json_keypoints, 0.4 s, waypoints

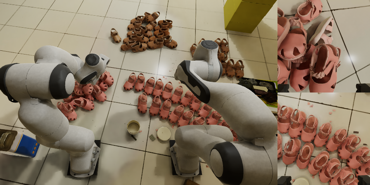R 323 -312 322, -1 -1 -100, 3 -100 1, 78. L 475 234 183, 37 5 -93, 82 -49 30, 78. Camera -182 -6 1109, 48 -1 -88, 0 -100 1
{"right": {"points": [324.1, -311.3, 441.9, 321.8, -263.5, 321.4, 324.6, -361.4, 322.3]}, "left": {"points": [430.6, 227.6, 294.3, 514.8, 210.0, 197.3, 434.4, 258.0, 168.3]}}

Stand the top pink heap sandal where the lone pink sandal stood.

{"left": {"points": [455.5, 239.7, 242.1, 539.4, 221.4, 145.1, 459.8, 270.0, 116.2]}}
